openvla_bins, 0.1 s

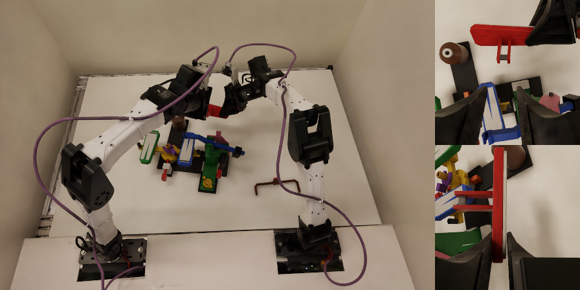R 18 -120 1011, -85 23 47, 35 -43 84, 14. L -58 -112 903, 26 -20 94, 94 26 -21, 37. Camera 945, -1 -51 -86

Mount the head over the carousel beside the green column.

128 128 128 128 128 128 0 128 128 128 128 128 128 116
